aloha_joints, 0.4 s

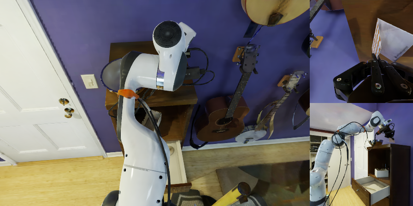R joints -6 17 -9 -54 1 111 -14, 729 -164 675, 64 -17 -75, 3 98 -20, 1. Camera 94 -65 1204, 61 -2 -79, -3 -100 0
[-0.102, 0.293, -0.151, -0.943, 0.018, 1.945, -0.250, 0.01]

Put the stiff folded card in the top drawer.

[-0.103, 0.305, -0.151, -0.917, 0.018, 1.935, -0.249, 0.00]
